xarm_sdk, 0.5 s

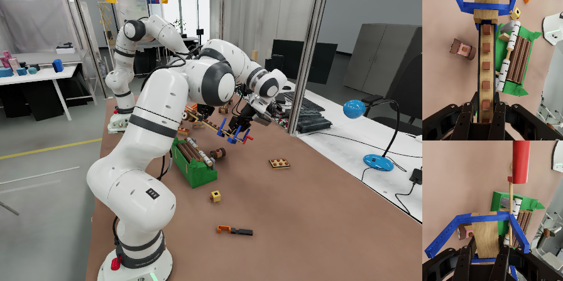R 466 -140 192, -57 14 -81, -80 -29 52, 43. L 380 45 200, -42 -34 -84, -75 -39 53, 32. Camera 53 -936 716, 30 79 -53, 93 -36 0
right.set_servo_cartesian([466.2, -139.9, 191.5, 147.1, 16.3, -80.3])
right.set_gripper_position(417)
left.set_servo_cartesian([380.1, 44.8, 199.7, 147.6, -5.0, -59.4])
left.set_gripper_position(313)

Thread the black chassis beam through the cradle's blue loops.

right.set_servo_cartesian([465.7, -138.3, 192.6, 147.0, 16.6, -80.4])
right.set_gripper_position(43)
left.set_servo_cartesian([371.8, 57.6, 199.8, 147.5, -5.5, -59.2])
left.set_gripper_position(2)
